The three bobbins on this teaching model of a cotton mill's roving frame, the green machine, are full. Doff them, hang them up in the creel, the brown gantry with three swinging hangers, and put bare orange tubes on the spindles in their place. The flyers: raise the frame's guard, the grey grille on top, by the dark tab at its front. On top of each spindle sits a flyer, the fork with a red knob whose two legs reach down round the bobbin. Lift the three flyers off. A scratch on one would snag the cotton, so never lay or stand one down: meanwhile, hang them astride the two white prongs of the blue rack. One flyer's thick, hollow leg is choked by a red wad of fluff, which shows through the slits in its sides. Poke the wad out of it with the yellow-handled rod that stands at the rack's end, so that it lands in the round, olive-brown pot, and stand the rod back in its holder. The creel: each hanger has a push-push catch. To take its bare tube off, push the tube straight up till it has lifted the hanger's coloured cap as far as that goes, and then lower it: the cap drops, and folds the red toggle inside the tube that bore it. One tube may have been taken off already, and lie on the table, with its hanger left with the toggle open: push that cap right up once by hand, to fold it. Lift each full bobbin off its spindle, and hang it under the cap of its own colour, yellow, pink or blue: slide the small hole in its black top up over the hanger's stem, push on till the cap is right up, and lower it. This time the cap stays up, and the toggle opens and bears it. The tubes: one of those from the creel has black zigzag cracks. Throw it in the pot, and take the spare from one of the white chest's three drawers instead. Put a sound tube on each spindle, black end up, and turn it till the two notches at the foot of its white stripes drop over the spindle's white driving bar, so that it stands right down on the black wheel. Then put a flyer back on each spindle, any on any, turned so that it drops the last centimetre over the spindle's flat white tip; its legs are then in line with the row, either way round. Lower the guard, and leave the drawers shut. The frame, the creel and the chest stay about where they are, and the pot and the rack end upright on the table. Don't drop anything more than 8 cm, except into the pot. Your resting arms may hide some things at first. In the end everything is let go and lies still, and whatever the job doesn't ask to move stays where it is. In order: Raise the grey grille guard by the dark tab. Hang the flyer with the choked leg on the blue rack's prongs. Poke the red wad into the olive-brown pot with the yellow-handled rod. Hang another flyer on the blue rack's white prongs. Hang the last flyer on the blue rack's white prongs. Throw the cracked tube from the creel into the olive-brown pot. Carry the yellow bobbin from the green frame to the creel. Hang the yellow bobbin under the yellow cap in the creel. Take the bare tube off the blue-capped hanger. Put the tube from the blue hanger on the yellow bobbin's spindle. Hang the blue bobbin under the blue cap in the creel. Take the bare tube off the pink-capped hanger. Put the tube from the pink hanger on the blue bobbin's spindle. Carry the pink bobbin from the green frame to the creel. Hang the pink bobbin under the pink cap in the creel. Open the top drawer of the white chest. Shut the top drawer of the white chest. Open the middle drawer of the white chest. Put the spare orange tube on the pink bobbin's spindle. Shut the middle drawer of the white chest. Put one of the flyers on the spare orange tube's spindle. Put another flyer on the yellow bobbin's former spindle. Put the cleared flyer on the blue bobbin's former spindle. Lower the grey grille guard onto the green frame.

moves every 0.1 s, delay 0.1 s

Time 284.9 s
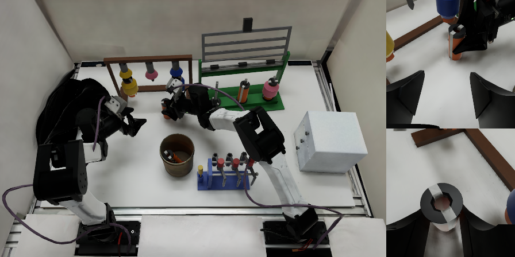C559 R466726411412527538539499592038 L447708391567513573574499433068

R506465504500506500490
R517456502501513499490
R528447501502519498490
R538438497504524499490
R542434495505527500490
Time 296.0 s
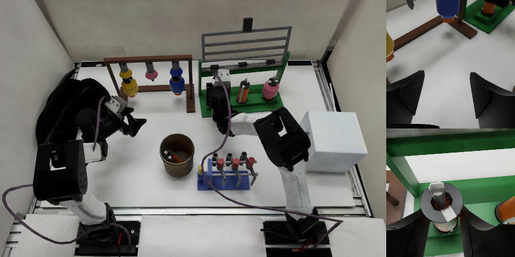C559 R520719424498527596600498503044 L447708391567513573574499433068

R500501500500500500524
R498494503
R497491504503500503500
R497491504503500503500
R497491504503500503500
R497492504503500503500
R497491504503500503500
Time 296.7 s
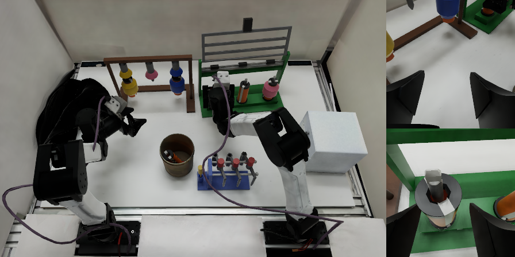C559 R521721424498530595600496503068 L447708391567513573574499433068

R497492503502500503500
R498494502
R498495502
R498495502
R498495502
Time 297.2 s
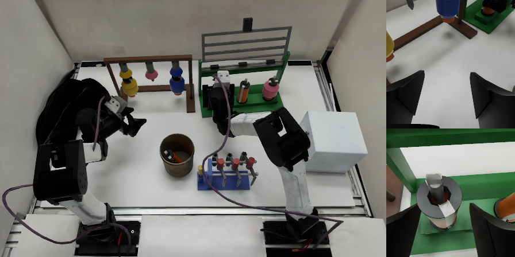C559 R521720424498528596600497503068 L447708391567513573574499433068

R498496501
R499498500
R499499500
hold
R501497494501501500500
R501496488
R502495475
